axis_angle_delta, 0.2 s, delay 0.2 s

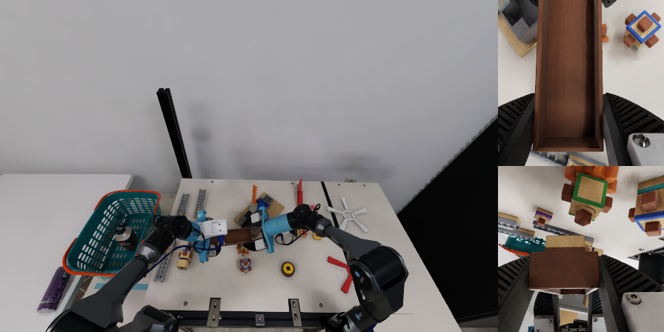R 266 29 115, 2 79 -62, -97 -15 -21, 52. L 245 136 127, 27 -38 -88, -96 -16 -22, 52. Camera -87 36 853, 70 -2 -71, 1 -100 3

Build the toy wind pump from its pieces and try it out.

right position: 0.0 0.0 0.0; rotation: -0.21 -0.97 0.10 0.6; gripper: 1.2
left position: 0.0 0.0 0.1; gripper: 6.8
